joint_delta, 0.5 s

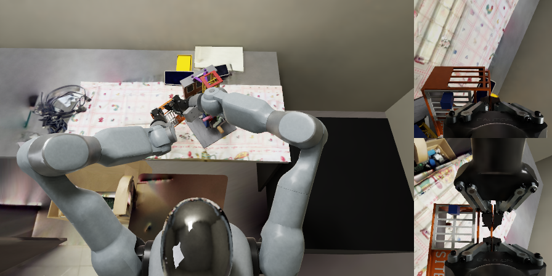R joints 56 74 -99 81 41 11 -15, 612 159 248, 33 74 -59, 52 38 77, 3. L joints -81 -70 123 -117 72 -26 37, 597 173 251, 79 12 -60, 52 39 76, 4. Camera -1 -19 1221, 43 -1 -90, -2 -100 0

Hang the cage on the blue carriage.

R500500500500500500500497 L464508493463479489509507
